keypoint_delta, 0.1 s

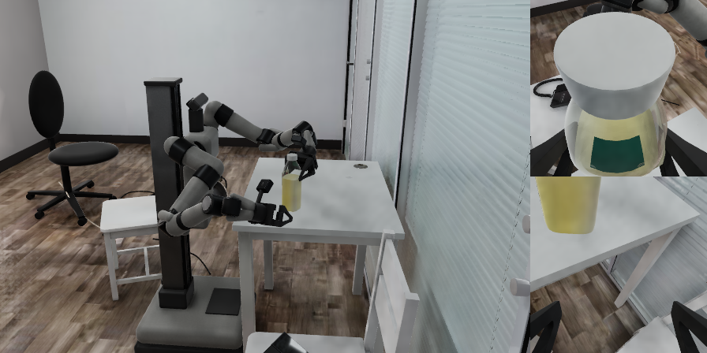R 47 650 1385, 68 45 58, 71 -24 -66, 88. L 96 554 1522, -48 47 -74, -84 1 55, 60. Base. Camera 740, 0 34 94, 100 0 0

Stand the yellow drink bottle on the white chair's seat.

R505490512478471526496488527 L500500500534500478465500523 B500500500
